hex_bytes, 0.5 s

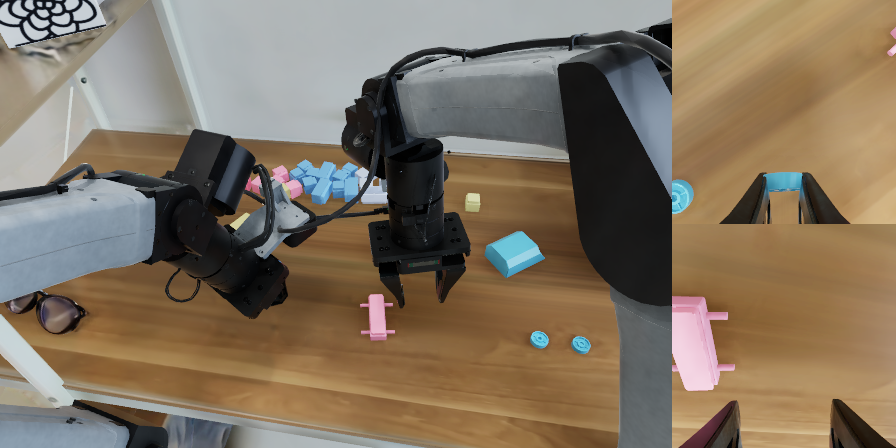R 68 494 350, 7 98 -19, 100 -6 5, 44. L -108 502 367, 30 90 30, 72 -1 -69, 17. Camera 554, -4 73 69, 100 6 0

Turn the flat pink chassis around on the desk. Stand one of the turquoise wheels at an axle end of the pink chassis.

734A7C8927A76846458C98608DB86A69C93DA1EE17
